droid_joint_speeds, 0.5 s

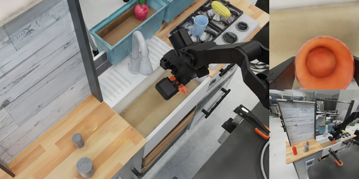R joints -17 158 106 -22 -2 -14, 508 -146 112, 28 -4 -96, -4 -100 3, 54. Camera 223 315 966, 37 -34 -86, -68 -73 0

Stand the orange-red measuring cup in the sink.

[0.01, 0.28, 0.23, 0.05, 0.00, 0.01, 0.49]
